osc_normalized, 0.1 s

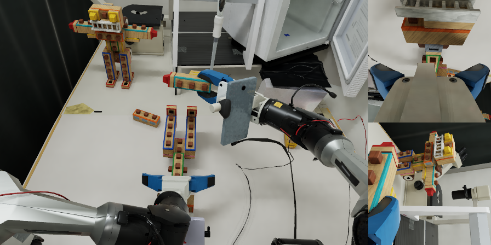R 379 -94 278, 66 73 -18, 29 -3 96, 29. L 194 -40 108, 64 -11 -76, 7 99 -8, 53. Camera -136 -16 705, 66 -5 -75, -3 -100 5

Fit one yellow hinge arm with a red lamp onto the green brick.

[0.000, 0.000, 0.000, 0.000, 0.000, 0.000, 1.00, -0.010, 0.000, -0.013, 0.012, -0.013, 0.000, 0.25]
